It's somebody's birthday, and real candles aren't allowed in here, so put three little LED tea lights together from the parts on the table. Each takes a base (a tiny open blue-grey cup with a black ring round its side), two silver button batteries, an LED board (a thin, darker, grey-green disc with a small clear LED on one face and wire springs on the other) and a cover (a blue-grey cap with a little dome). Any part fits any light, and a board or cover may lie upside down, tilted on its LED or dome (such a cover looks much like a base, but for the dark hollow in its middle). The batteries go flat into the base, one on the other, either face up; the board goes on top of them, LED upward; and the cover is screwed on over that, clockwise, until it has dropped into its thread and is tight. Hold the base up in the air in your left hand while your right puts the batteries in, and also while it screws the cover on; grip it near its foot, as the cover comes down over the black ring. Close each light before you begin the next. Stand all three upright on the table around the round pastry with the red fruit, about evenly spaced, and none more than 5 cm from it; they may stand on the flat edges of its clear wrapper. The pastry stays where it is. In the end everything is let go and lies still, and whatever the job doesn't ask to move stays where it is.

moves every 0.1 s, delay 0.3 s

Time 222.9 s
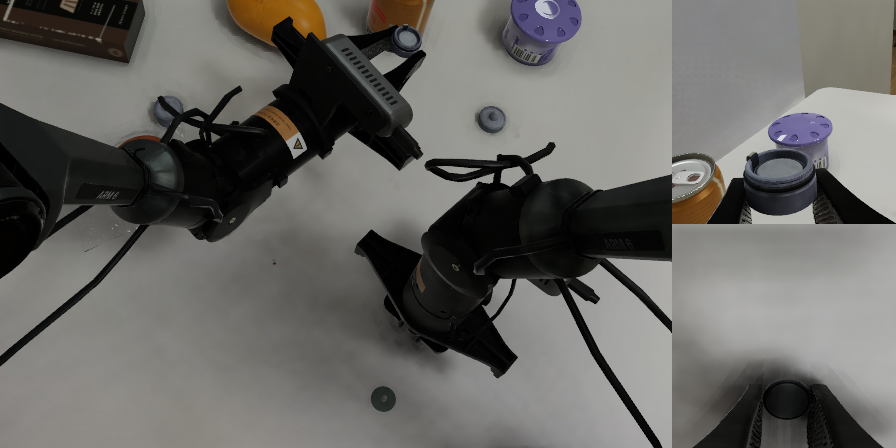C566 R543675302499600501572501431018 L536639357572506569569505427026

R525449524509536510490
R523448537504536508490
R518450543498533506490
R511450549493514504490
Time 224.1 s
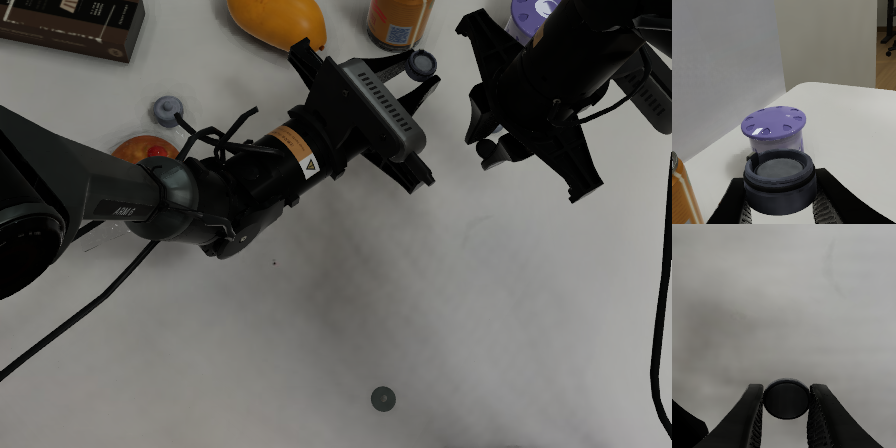C566 R552641331487599502550509414018 L545647347578510562562505422026

R499494499 L524497465504508495490
R502501500 L513494482504504496490
R505508501 L506497493502501498490
R506510501 L502502499
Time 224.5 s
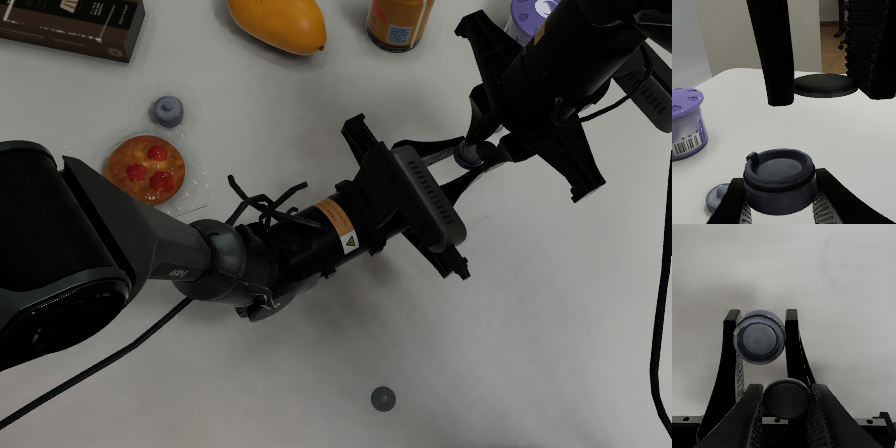C566 R552640330486599501550508414018 L555649333584507553553504415026

R505511501 L501504500
R502508501 L501504500
R501505502 L501504500
R500503501 L501503500
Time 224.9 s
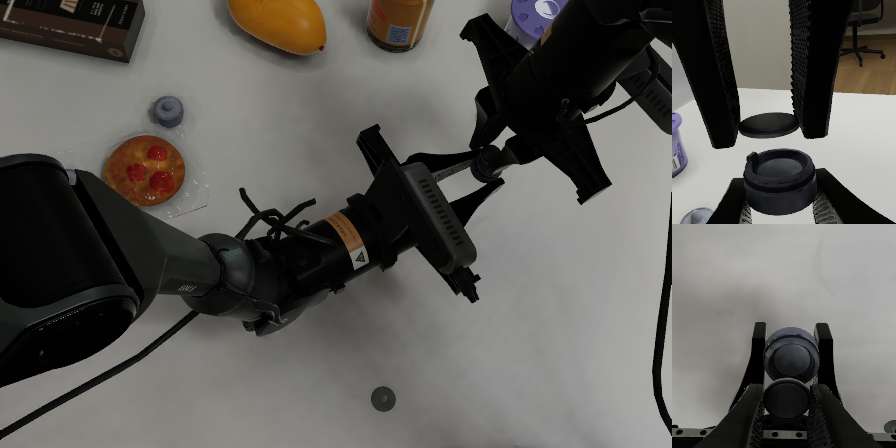C566 R554642330486599499550506414018 L556648332585505552552505415026

R500502501 L501503500
R500502501
R500502501
R500502501
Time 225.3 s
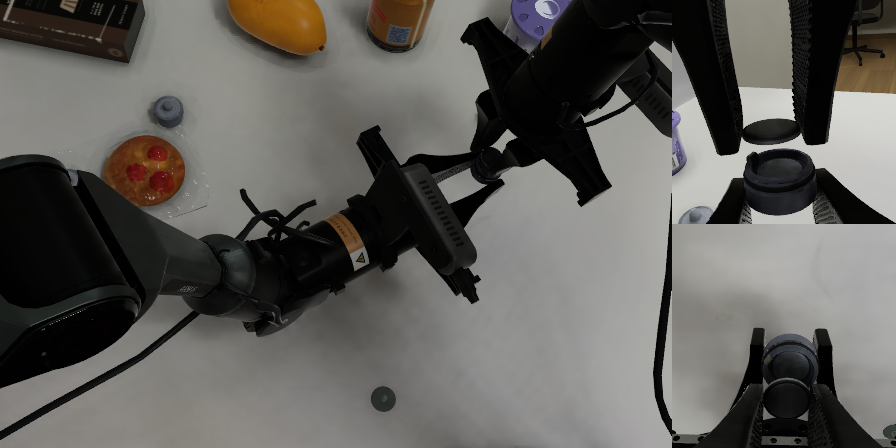C566 R554643330486599499550507414018 L556649332585506552552505415026

hold
hold
hold
hold
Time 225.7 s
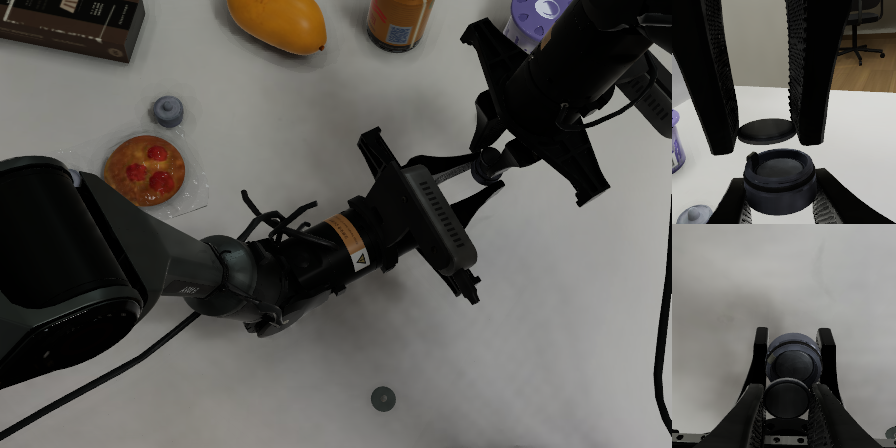C566 R554643330486599500550507414018 L556649332585506552552505415026

R502504499
R504508499
R503508500
R502506501
R500503501
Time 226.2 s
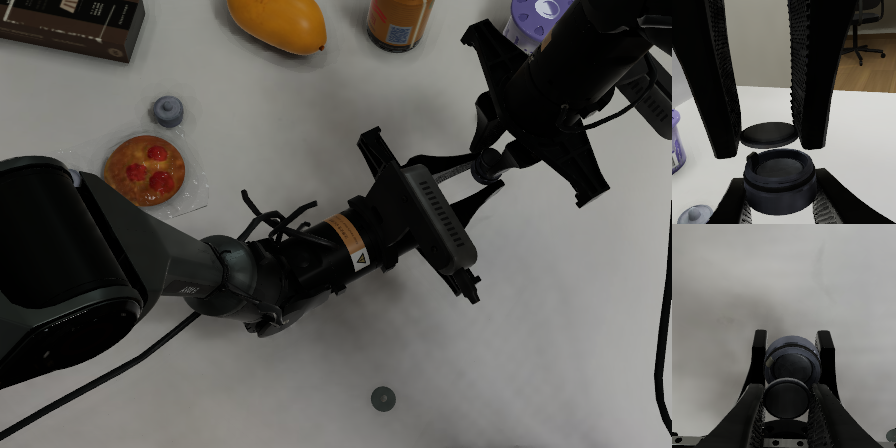C566 R554645330486599500550507414018 L556649332585506552552505415026

hold
hold
hold
hold
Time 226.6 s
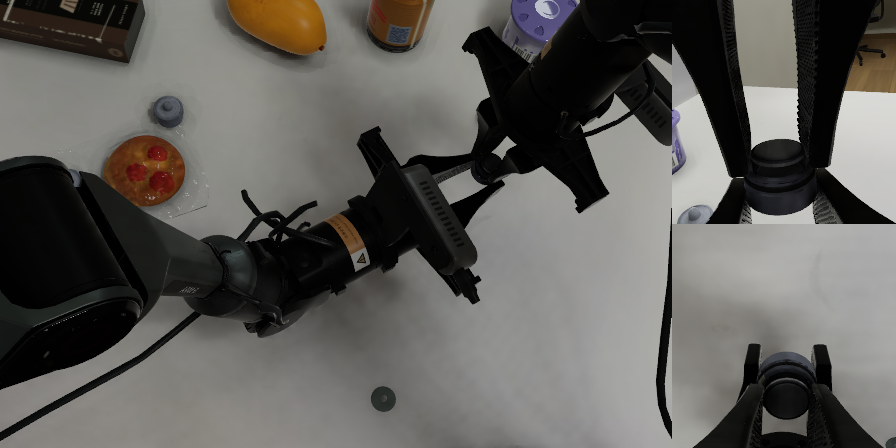C566 R555646330486599500550507414018 L556649332585506552552505415026

R500500500500499500514
R500500499500499500508
R500500499
hold
R501493500
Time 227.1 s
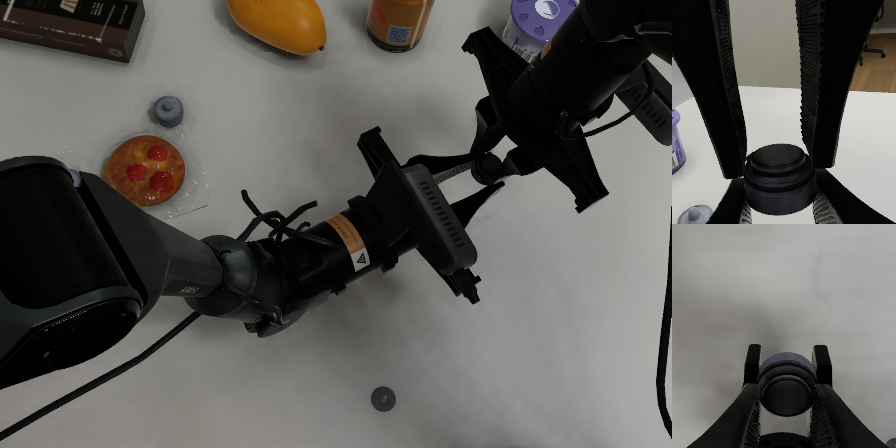C566 R555646330486599500550507414027 L556649332585506552552505415026

R502487500
R502488501 L492509509491497498490
R501490501 L484517518481494495490
R501492500 L473506535484491495490
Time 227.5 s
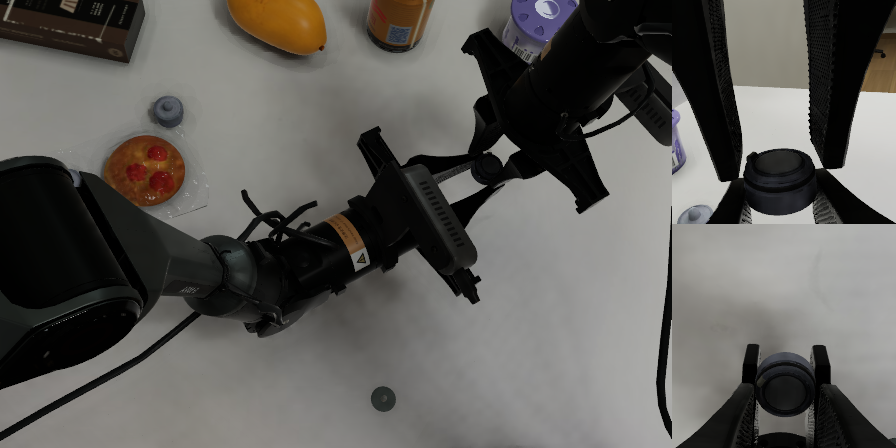C566 R555646330486599500550507414026 L556649332585506552552505415026

R501493500 L464493548491488498490
R500494500 L467482545505490504490
R501494500 L474473536515493507490
R503505490502499500500 L486480519513497506490
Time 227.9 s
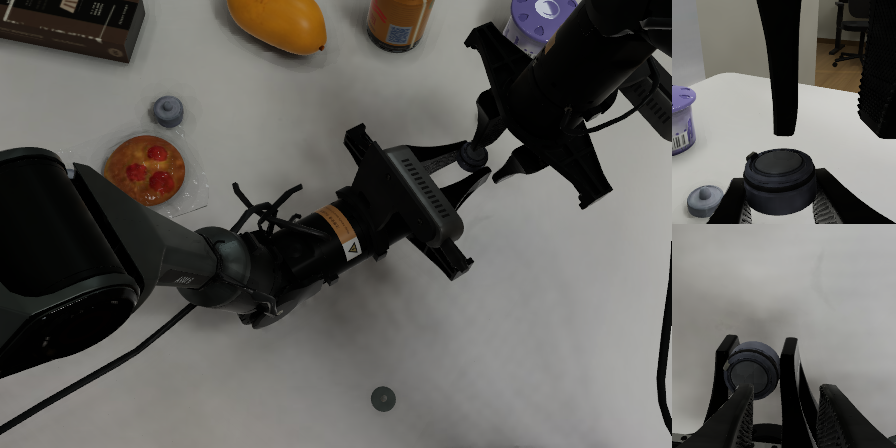C566 R555645331486599500550508414026 L550651340581509558558492419026

R506517480503498500500 L494489507507499504490
R510533464505492499500 L497494501
R511542455508487499500 L498495500
R507542448509476497500 L498496500
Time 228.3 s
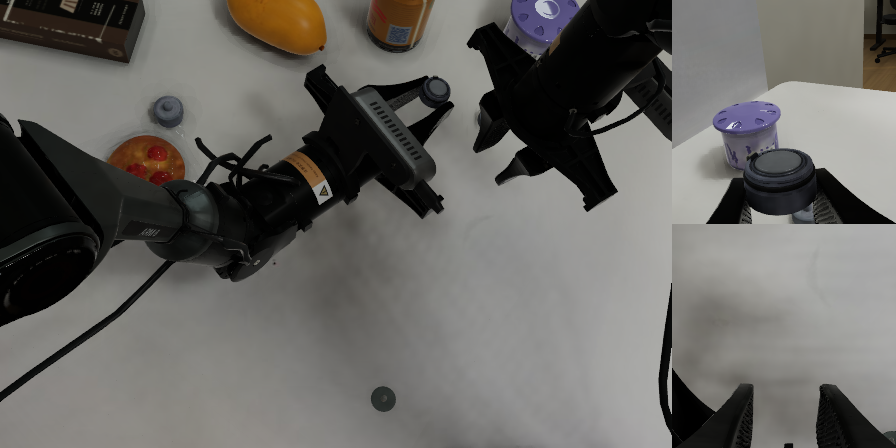C566 R556646325486599500552508415026 L544645349577506564564504423026

R502539445510466495500 L498496500
R486531446509461495500 L498497500
R473525448507459495500
R458516454503461495500
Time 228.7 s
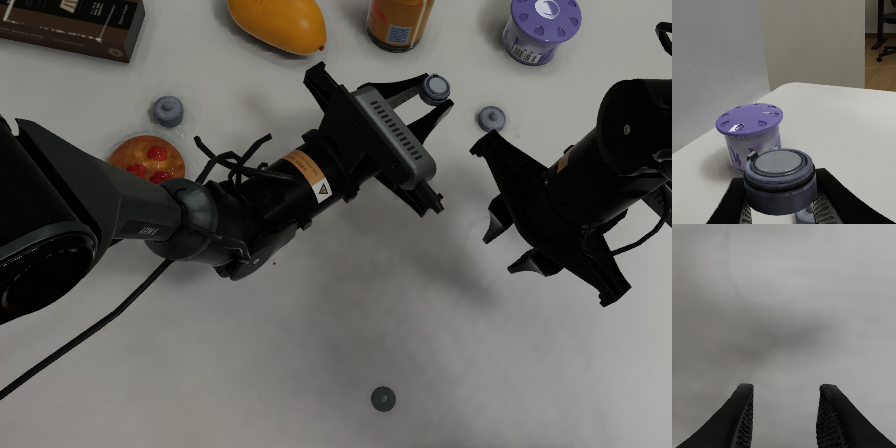C566 R559658309488599503568511428026 L544645349577505564564505423026

R448510459500463494500
R453506469499473493500
R461505476498481491500
R479509486499490493500
